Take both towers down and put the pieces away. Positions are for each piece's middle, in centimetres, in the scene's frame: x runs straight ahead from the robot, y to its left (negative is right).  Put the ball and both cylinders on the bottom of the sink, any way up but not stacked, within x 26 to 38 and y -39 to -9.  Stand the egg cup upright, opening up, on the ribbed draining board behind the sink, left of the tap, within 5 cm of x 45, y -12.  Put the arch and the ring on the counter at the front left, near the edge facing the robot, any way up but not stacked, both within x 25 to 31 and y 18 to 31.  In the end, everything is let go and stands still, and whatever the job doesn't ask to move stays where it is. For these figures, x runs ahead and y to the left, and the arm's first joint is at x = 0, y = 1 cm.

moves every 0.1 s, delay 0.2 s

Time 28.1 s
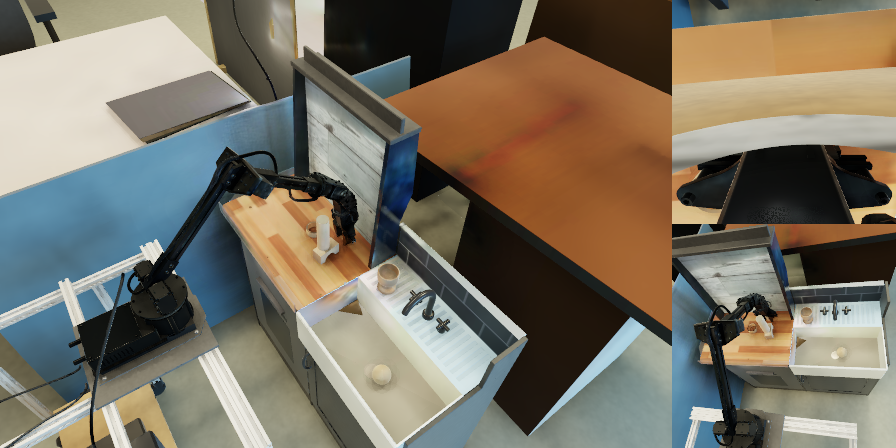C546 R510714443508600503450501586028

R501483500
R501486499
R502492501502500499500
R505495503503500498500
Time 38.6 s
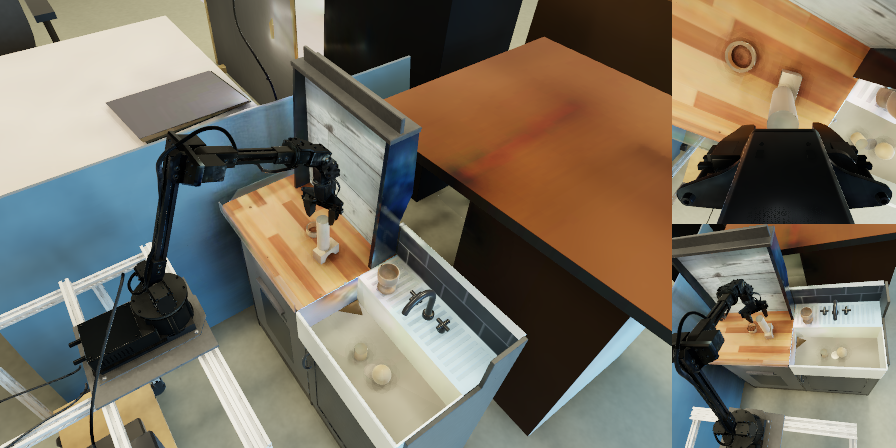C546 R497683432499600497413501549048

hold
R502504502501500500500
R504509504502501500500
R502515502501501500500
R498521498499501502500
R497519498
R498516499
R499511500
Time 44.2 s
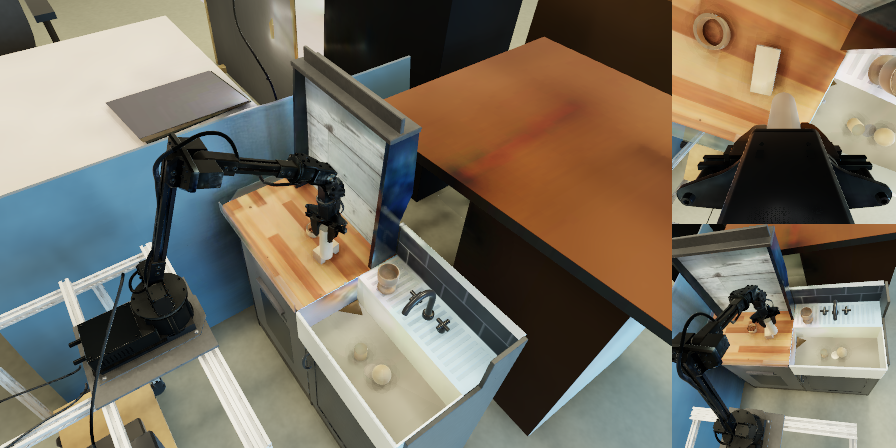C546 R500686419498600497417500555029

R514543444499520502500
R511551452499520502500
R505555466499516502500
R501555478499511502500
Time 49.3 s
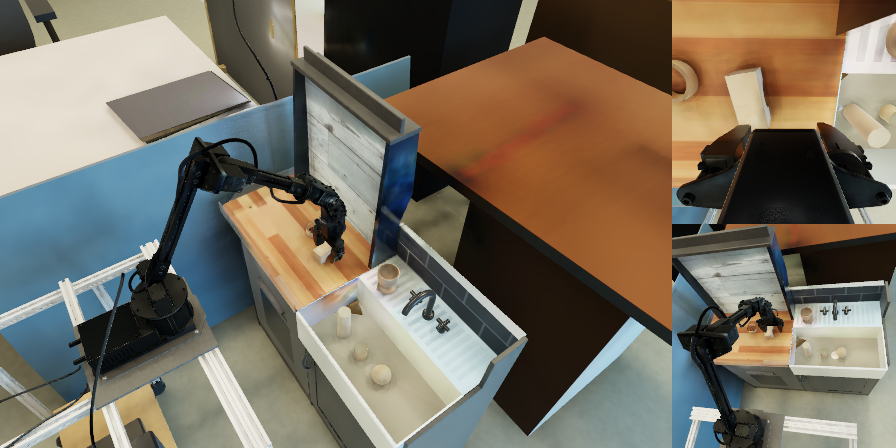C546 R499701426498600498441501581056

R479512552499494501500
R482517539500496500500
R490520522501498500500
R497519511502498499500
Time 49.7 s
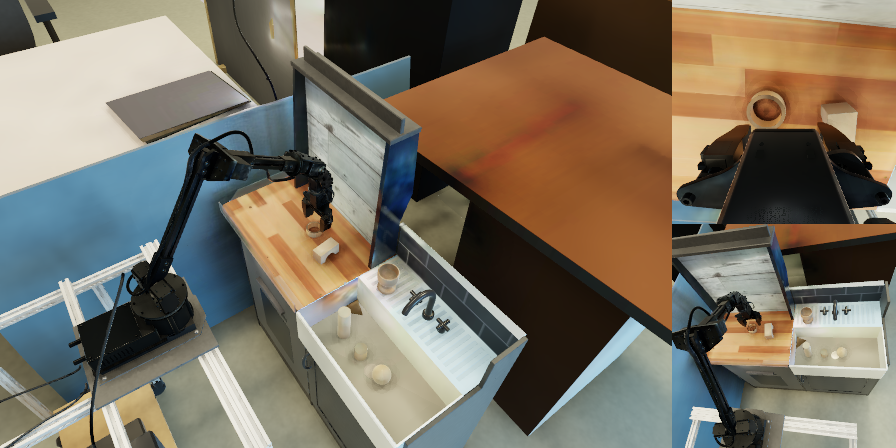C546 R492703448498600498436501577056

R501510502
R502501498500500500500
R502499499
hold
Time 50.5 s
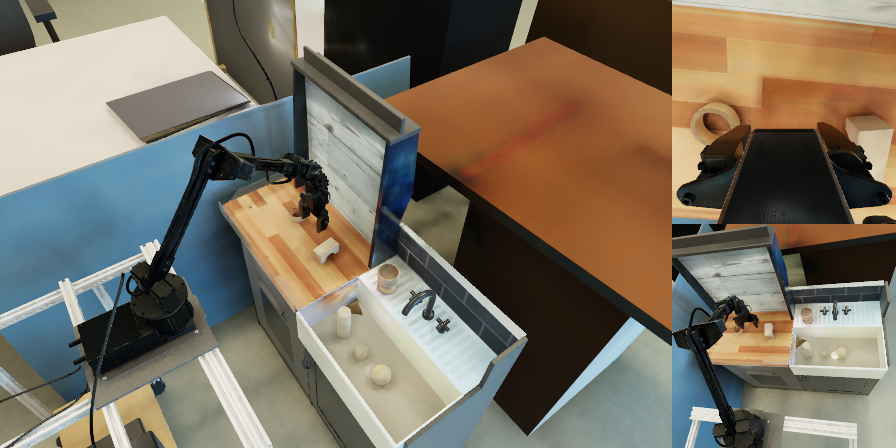C546 R491708451499600498435501576056

R497492506
R493485513501498499500
R485483522502494498500
R475484529501490499500
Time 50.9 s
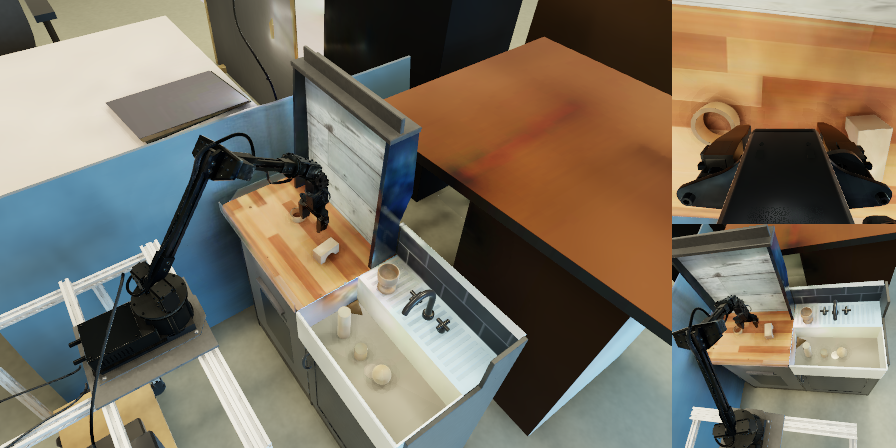C546 R491708452498600497435501576056

R472496529500489501500
R472510524498490502500
R482516516499494501500
R493518510502497499500
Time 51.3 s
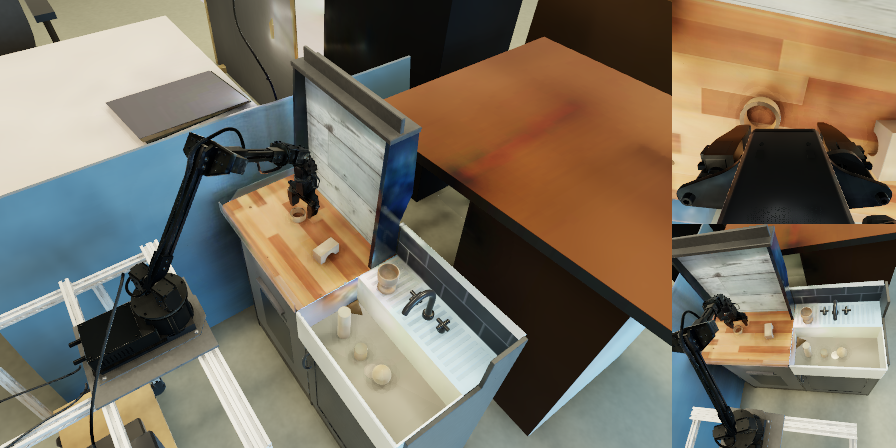C546 R483704461499600498427501569056

R498511502501499500500
R501502496499501501500
R500500496
hold
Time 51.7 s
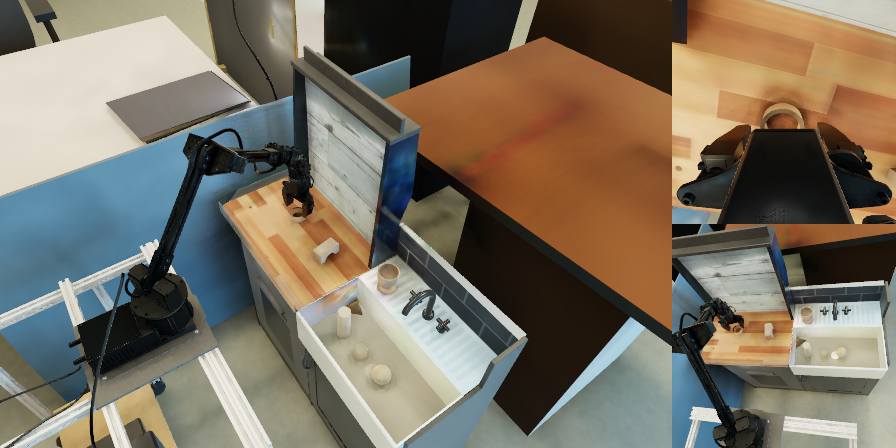C546 R481708464499600499425501566056

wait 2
R497506498499499500500
R495512496498498500500
R495514497
R499515498
R500513501500499499500
R501509503
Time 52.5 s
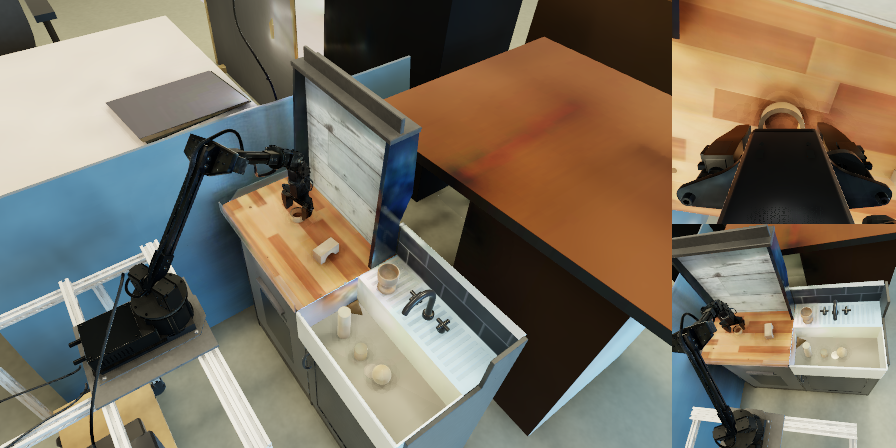C546 R480711463499600498425501566056

R501506503
R501505503501500499500
R501503503501500499479
R501501503501499499479
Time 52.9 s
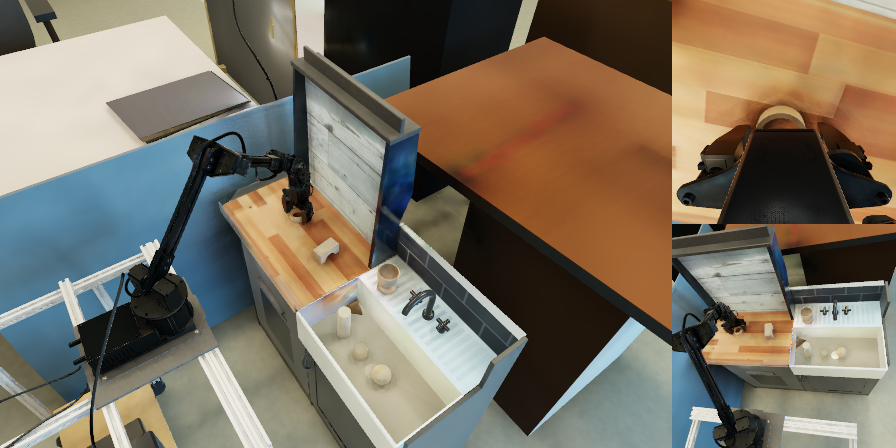C546 R480714463499600497425501566056

R500502502500499499489
R501501502500499499495
R500501502500500500495
R500501502501500499495
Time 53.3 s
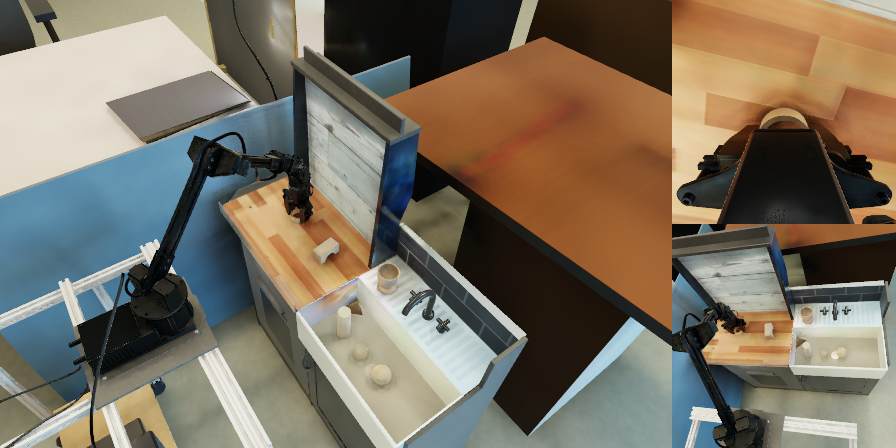C546 R480714463499600498425501566040

R499493500500499500505
R498484497
R499482497499500500500
R500482497
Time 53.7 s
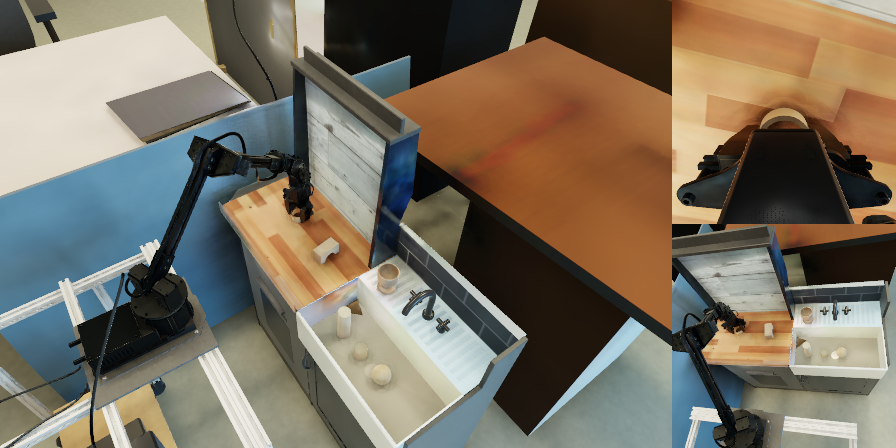C546 R480714463499600498425501566040

R501486498
R501489498
R501495500
R502498502501500499500
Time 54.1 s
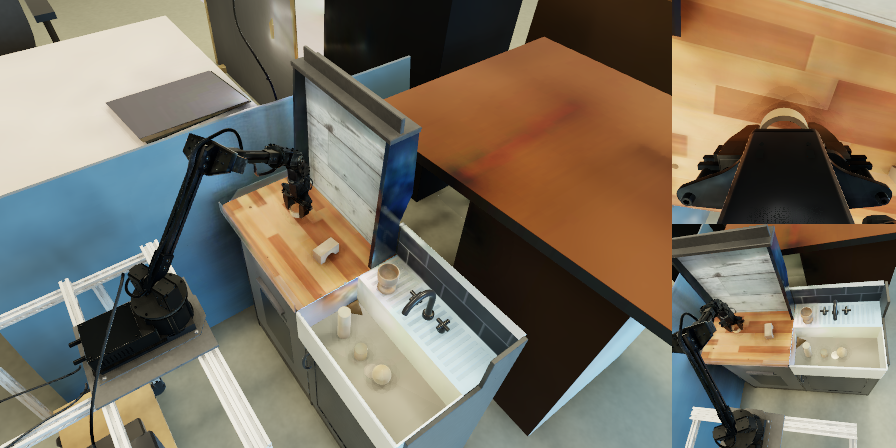C546 R480709463499600497425501566040

R502499502
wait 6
R493498500
R487497500502499499500
R475496495502496500500
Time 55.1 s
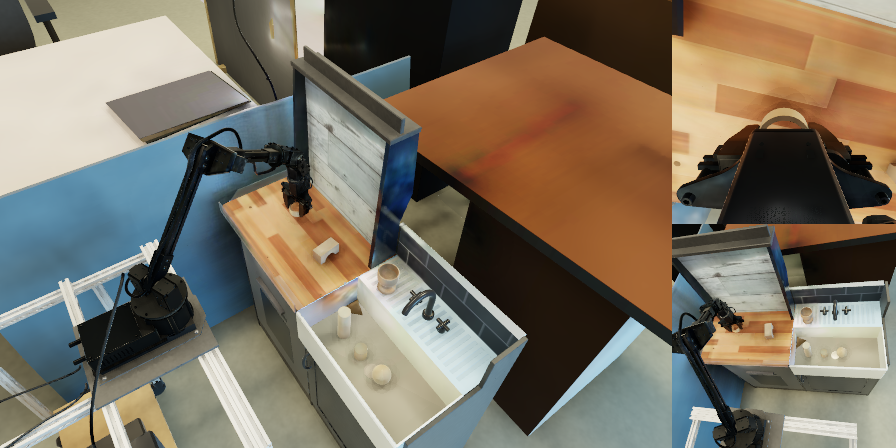C546 R480708463498600497425501566041

R463494492501493500500
R453494490501489500500
R447495488501485500500
R455500491501488500500
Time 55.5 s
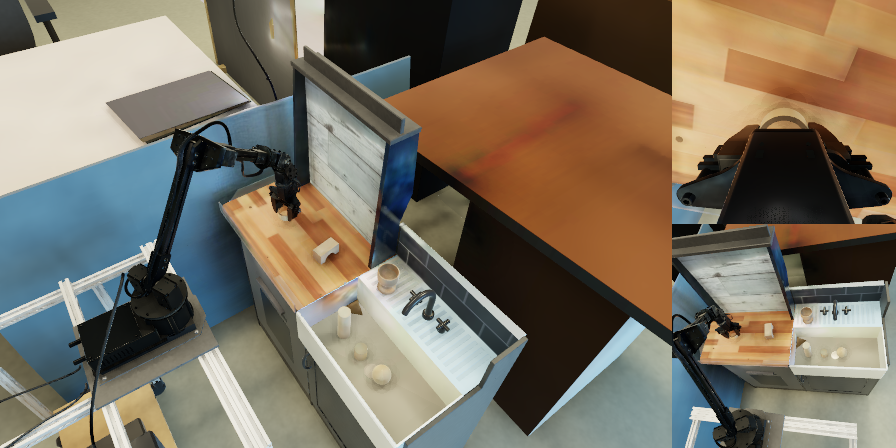C546 R471708459499600497421501562041

R465506495502492500500
R479517495500496501500
R488524494497499502500
R495518499
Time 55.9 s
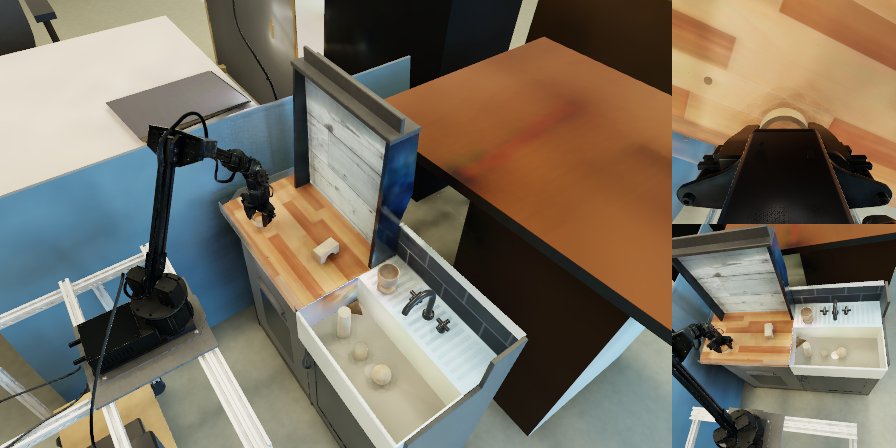C546 R456710455500600498414500551041

R498513501499500501500
R499505500500500500516
R501500500500500500516
R501500500500500500510
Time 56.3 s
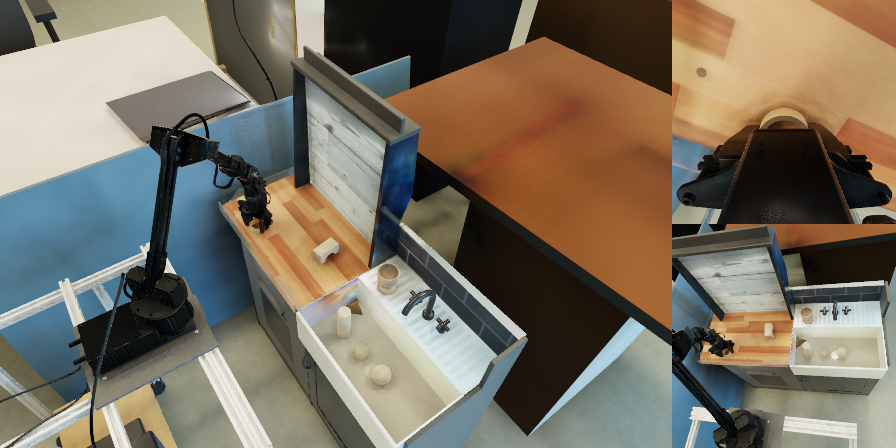C546 R455714454499600497414501550043

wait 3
R500492499
R500485496
R504478496
R508472495500501499500
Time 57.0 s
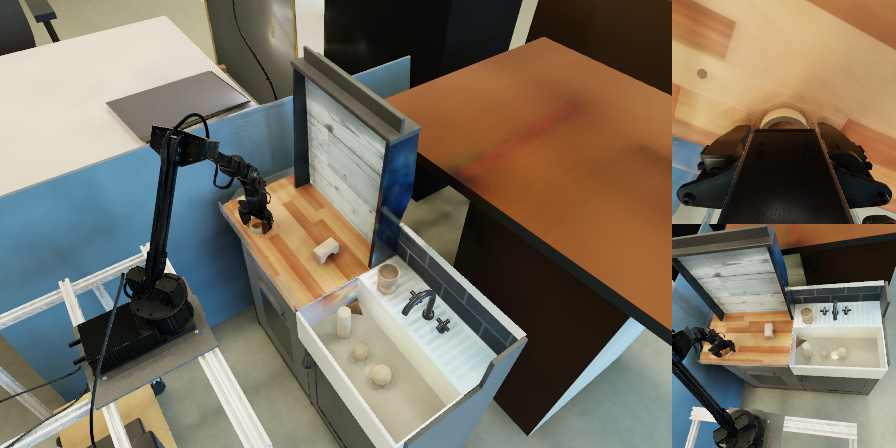C546 R455714454499600497414501550056

R518472490500502499500
R528472484500504499500
R547475478501508499500
R561476476503510498500
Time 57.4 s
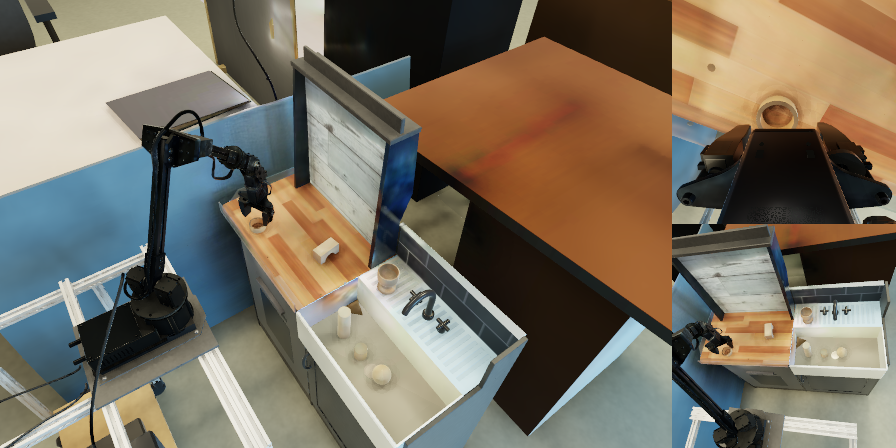C546 R458704453499600496414501551056

R566490468500513499491
R565501462498515500491
R560506462498513501495
R556507463499511501500
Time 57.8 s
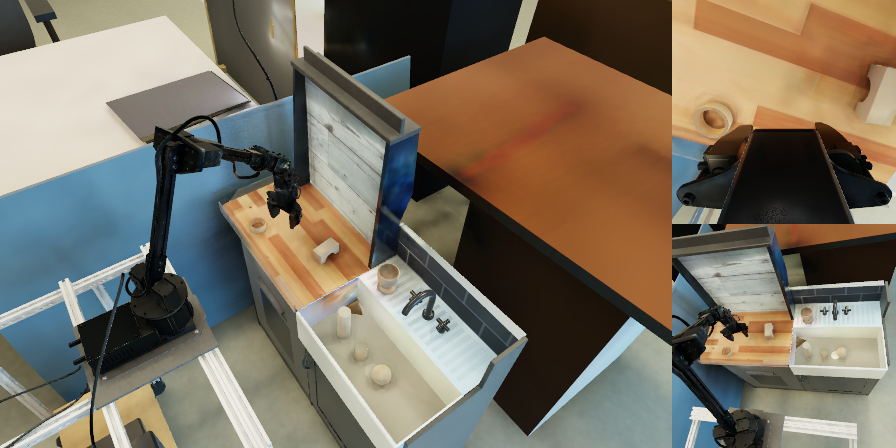C546 R477698443499600498421501561050

R545513472500508499500
R536517480501505498500
R517520486499502500500
R501521490498501502500
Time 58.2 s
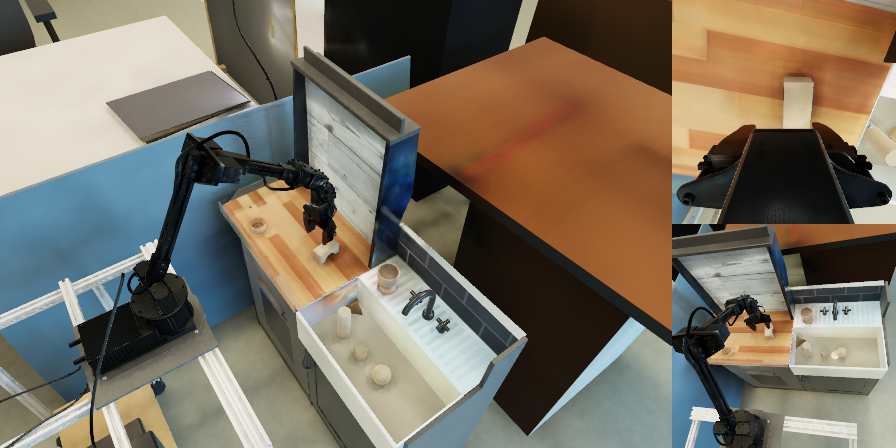C546 R496701433499600498428501570047

R498510497
R499500502500499500500
R499498502
hold
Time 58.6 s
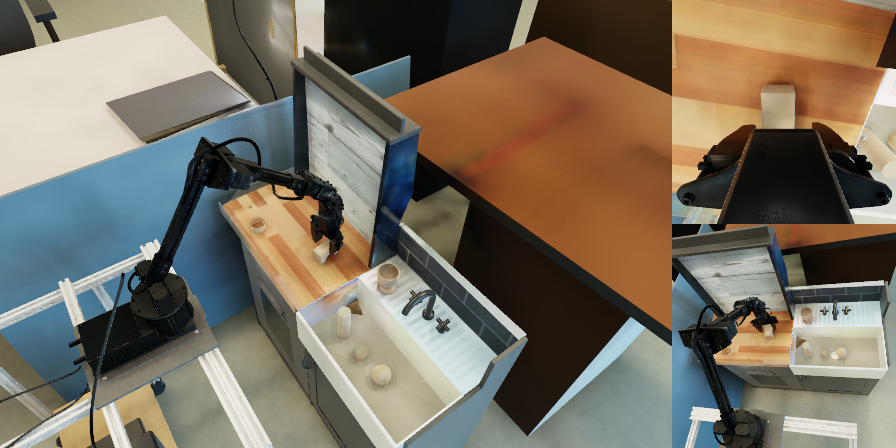C546 R499705431498600498430500571047

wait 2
R500504504500498499500
R500509508500497498500
R499512506
R498516504
R500515503
R501513502
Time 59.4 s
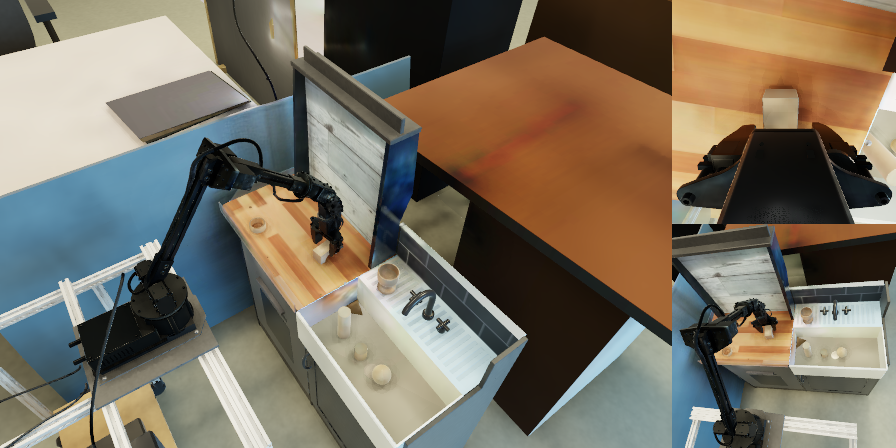C546 R499708432499600498429501570047

R501509502
R500507501
R500504501500500499475
R501502501500499499475
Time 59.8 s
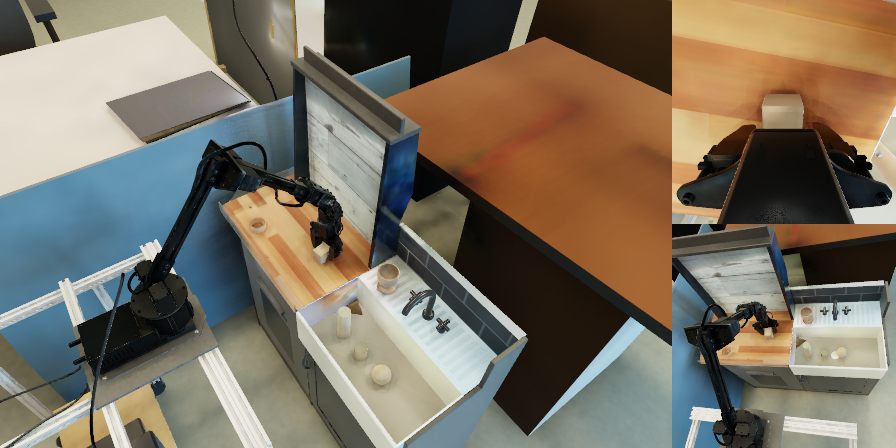C546 R499712432499600498429501570047

R501501501500499500488
R500501501500499500494
R500501501500500500494
R500502501500500500494
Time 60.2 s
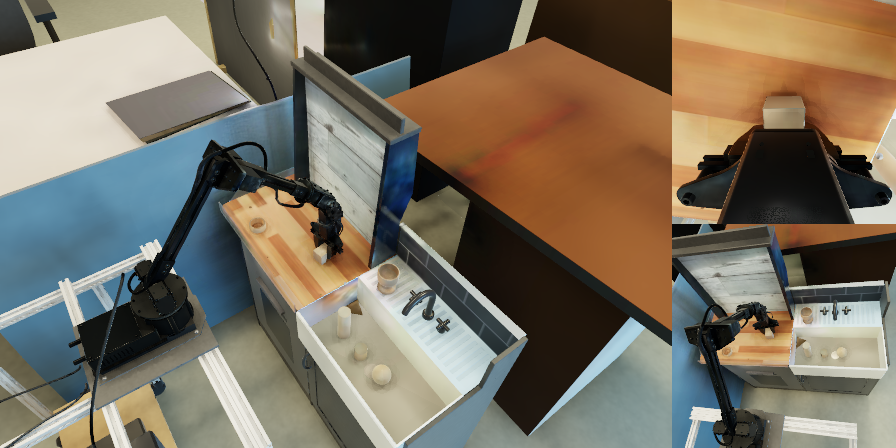C546 R499712432499600498429501570029

R499493500500499500504
R499484499
R498482498499500500500
R499482498
R500485499
R501488499
R501494500500501500500
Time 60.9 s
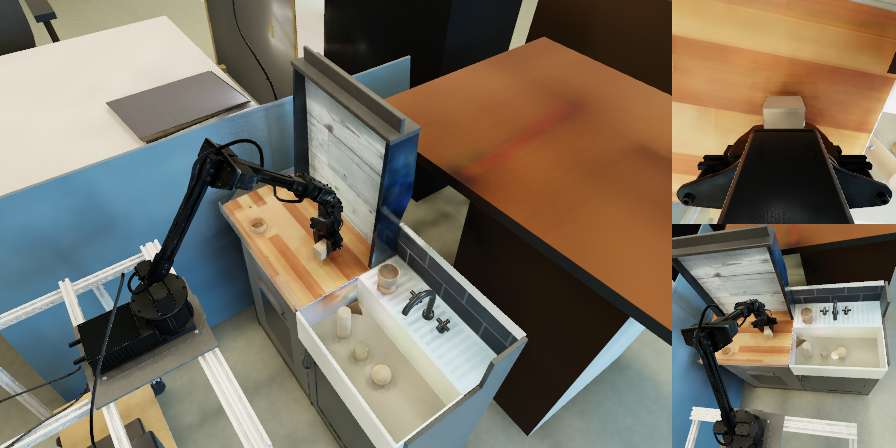C546 R499708432499600498428501570029

R502499500
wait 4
R494498505501499499500
R487497509
R476495517501494500500
R465493526501488500500
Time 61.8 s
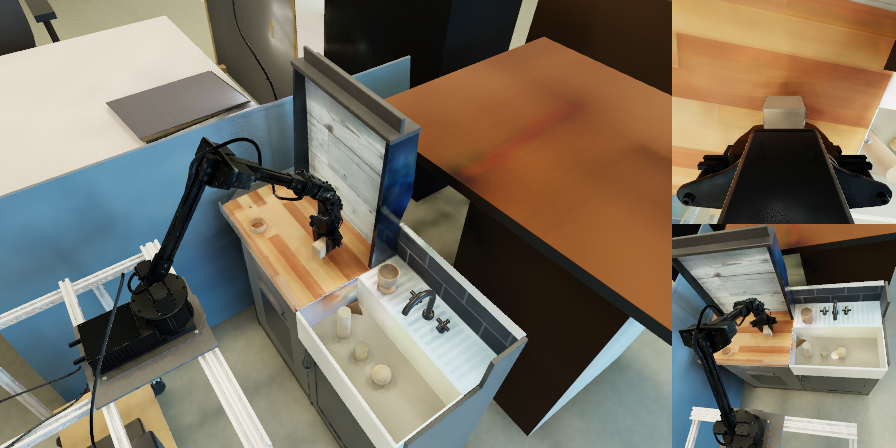C546 R498707432498600497428501570029

R457492534502477499500
R450492537502467499500
R449492534500463501500
R450493530499462502500
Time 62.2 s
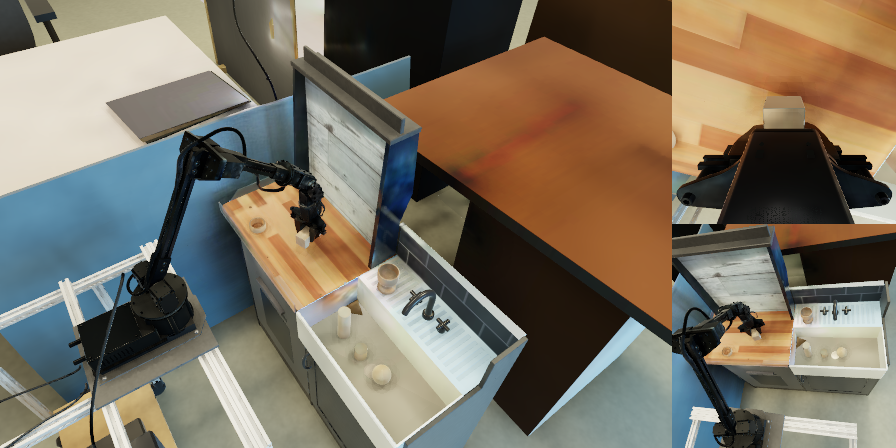C546 R486705440499600497416501554029

R455497531500463501500
R458499534501463501500
R456502533500463501500
R453504531500463501500
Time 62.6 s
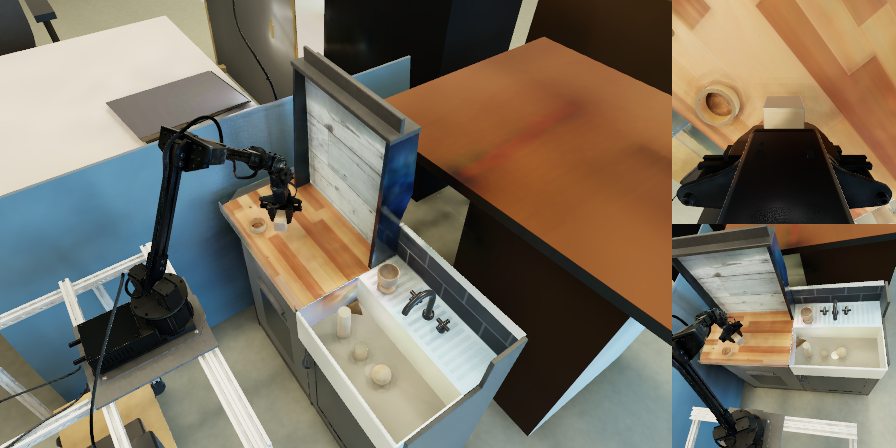C546 R469703452500600496400500504029

R449506532499465501500
R446509533499468501500
R455516530501477500500
R465522523502487500500
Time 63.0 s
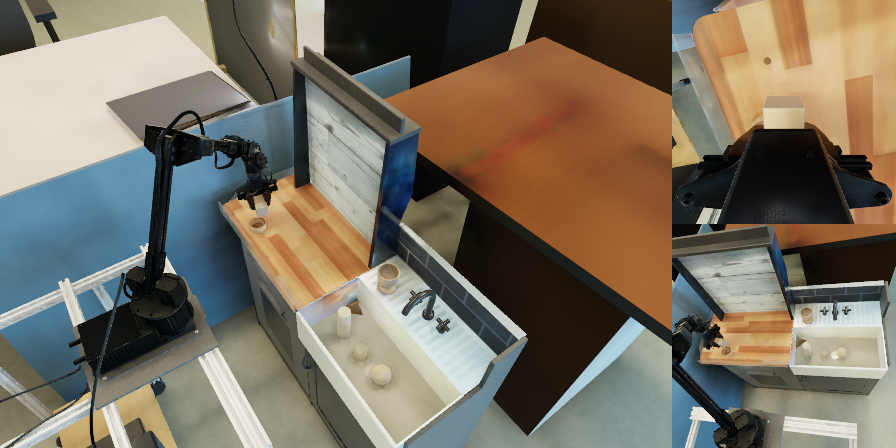C546 R453703464502600497410501457029

R480523512501493501500
R491521505501497501500
R497514502
R498509501
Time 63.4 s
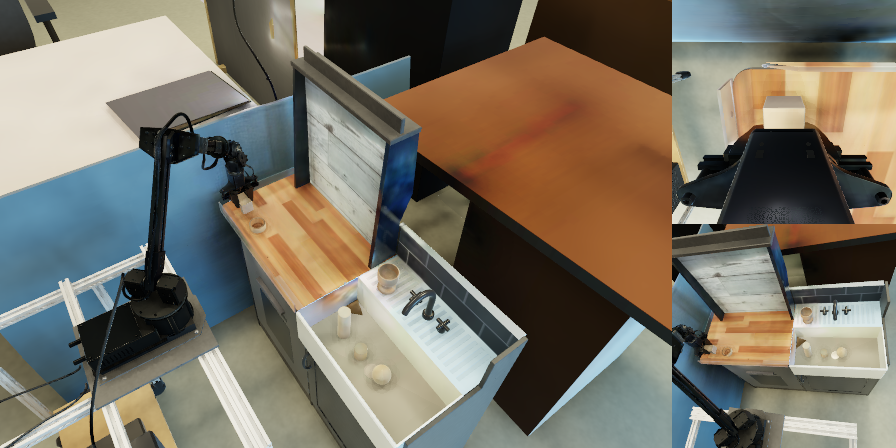C546 R443710471503600498419501442029

R499504499499500500516
R501500497499500500516
R501501498499500500510
hold
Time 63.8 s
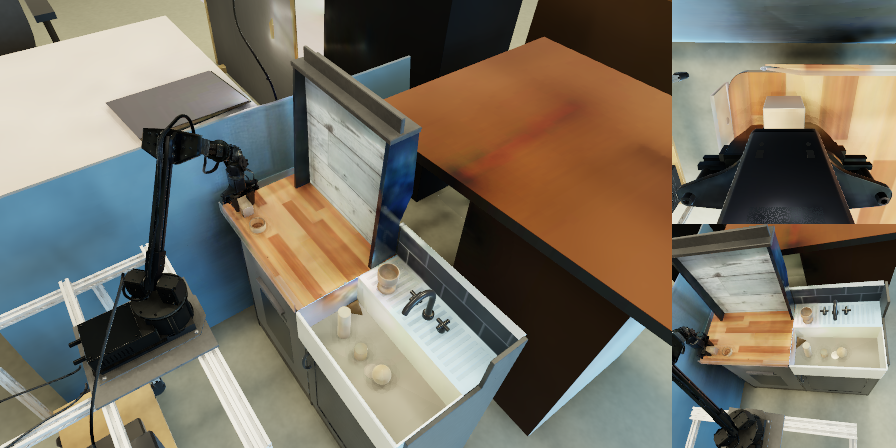C546 R442712471503600498419501442038

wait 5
R500492498
R500483497
R501475500
R502470501
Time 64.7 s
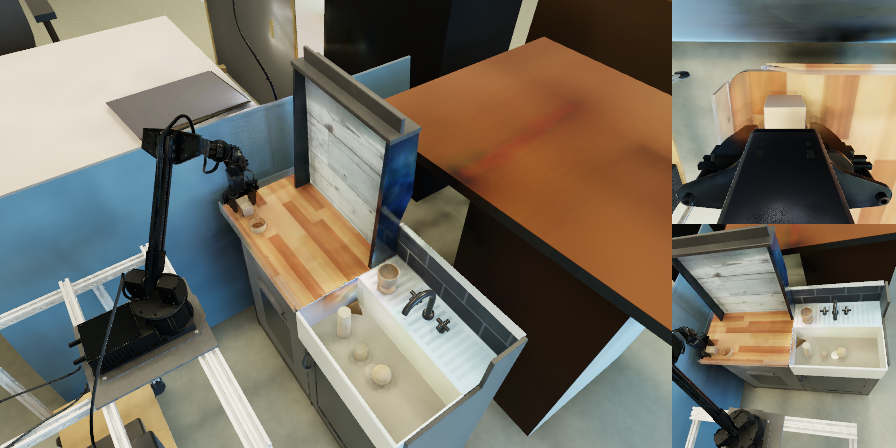C546 R442712471502600497419500442044

R502464496
R501459491501501499500
R500457487
R498458486
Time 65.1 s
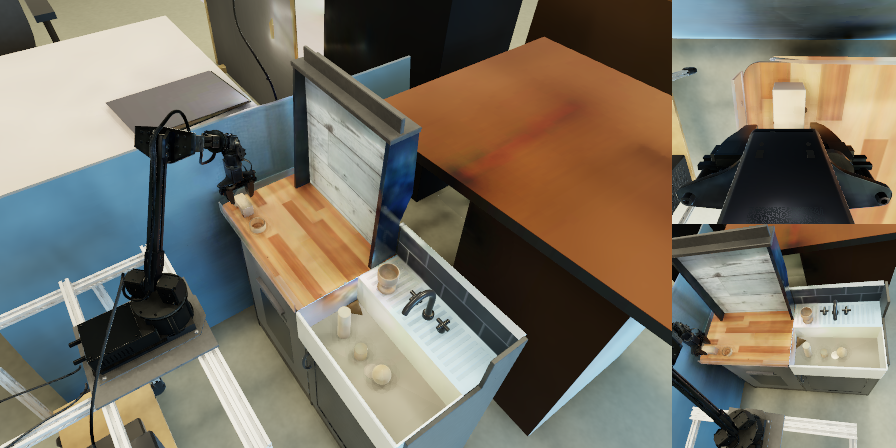C546 R442702469502600496419499442044

R499469489502500500512
R500479493502500500512
R500490498502500500506
R499496502
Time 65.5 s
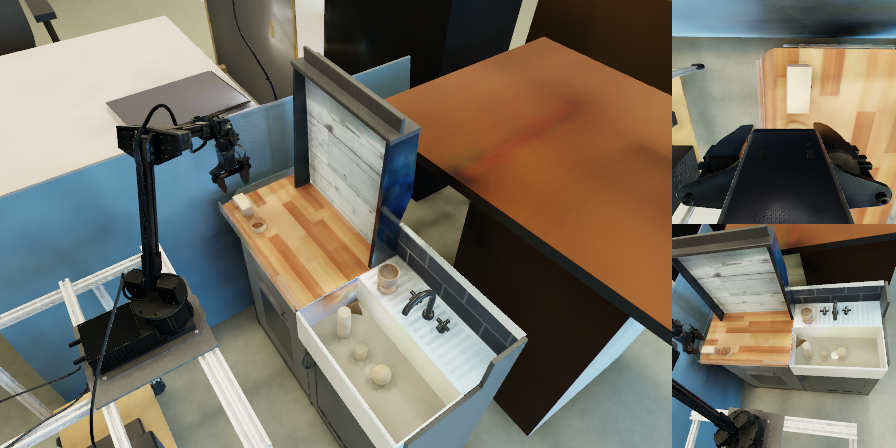C546 R441689465502600497419500441052

R499499502
R500498501
hold
hold
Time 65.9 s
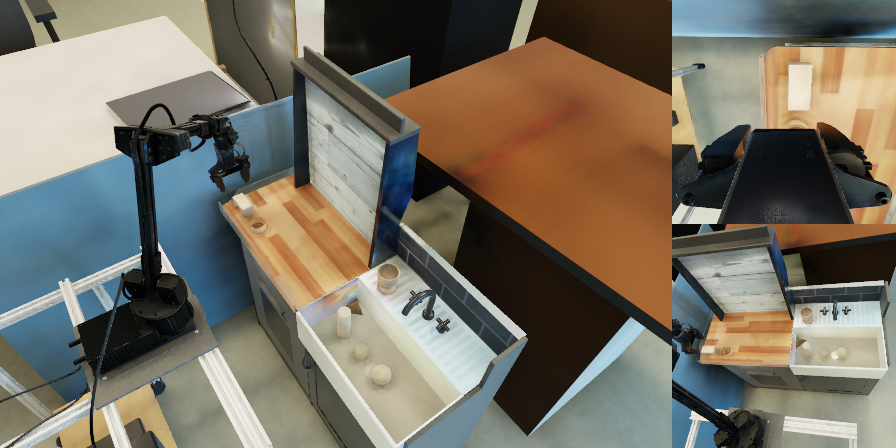C546 R441688465502600497419500441055

R500498500
hold
hold
hold
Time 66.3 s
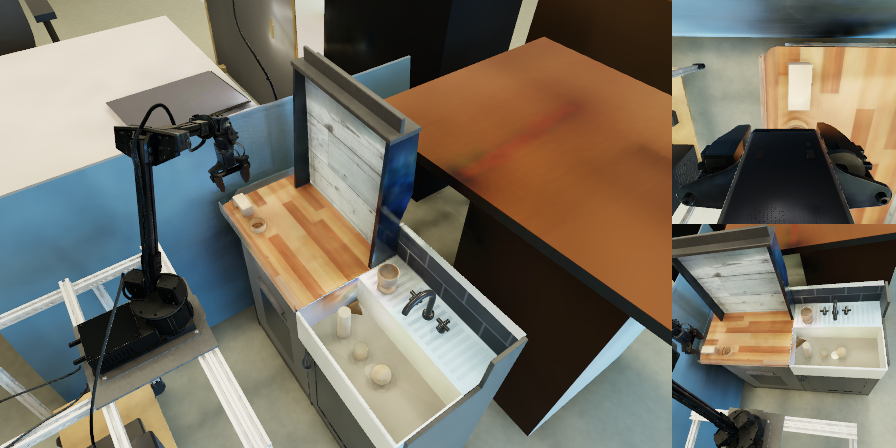C546 R441688465502600497419500441055

hold
hold
hold
hold
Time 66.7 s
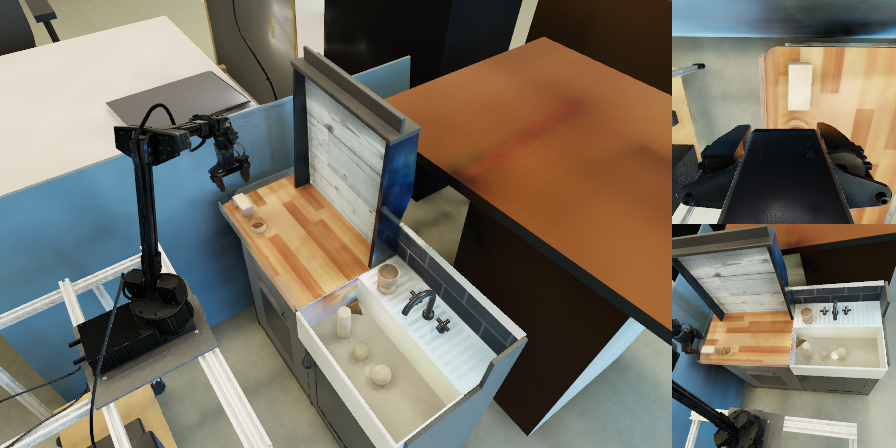C546 R441688465502600497419500441055

hold
hold
hold
hold
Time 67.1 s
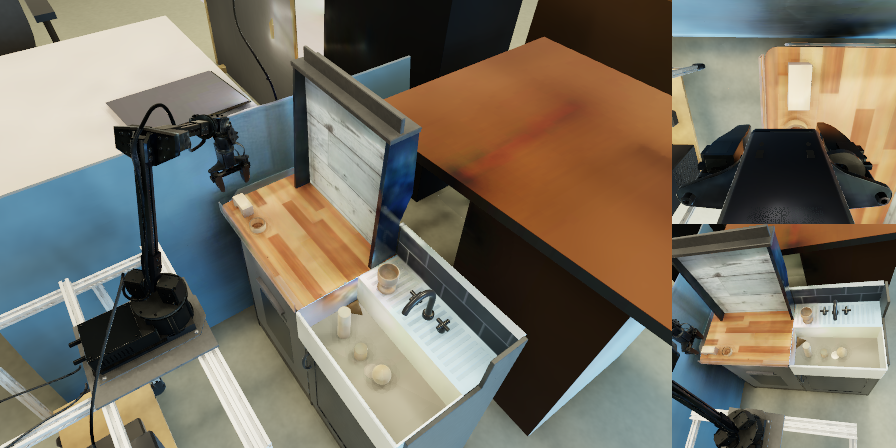C546 R441687465502600497419500441055

done
